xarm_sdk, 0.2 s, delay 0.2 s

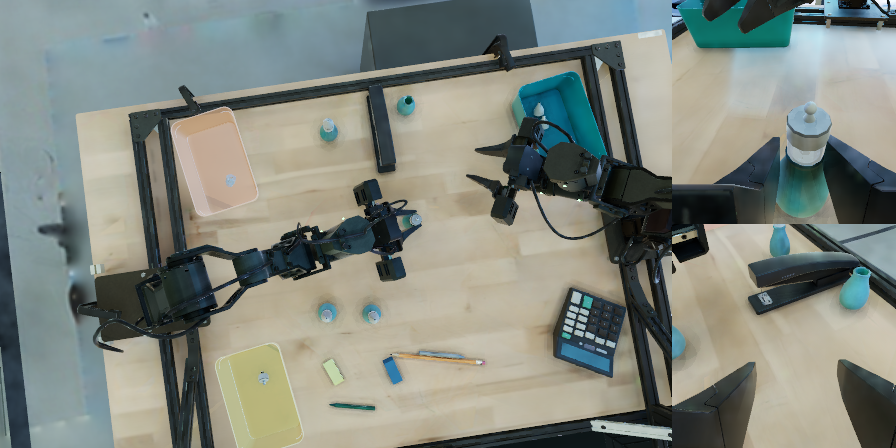R 161 -154 90, 40 73 -55, 88 -48 1, 46. L 77 -19 61, 14 -92 -38, -99 -14 -2, 22. Camera 34 131 1009, 6 -1 -100, -15 -99 0
right.set_servo_cartesian([160.9, -154.3, 90.4, 179.5, -56.5, 61.7])
right.set_gripper_position(485)
left.set_servo_cartesian([76.8, -19.2, 60.6, -177.2, -67.7, -84.5])
left.set_gripper_position(237)

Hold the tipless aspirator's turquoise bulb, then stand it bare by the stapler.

right.set_servo_cartesian([78.7, -86.1, 57.3, 179.2, -58.7, 77.9])
right.set_gripper_position(490)
left.set_servo_cartesian([76.8, -19.1, 60.3, -177.2, -67.8, -84.6])
left.set_gripper_position(73)
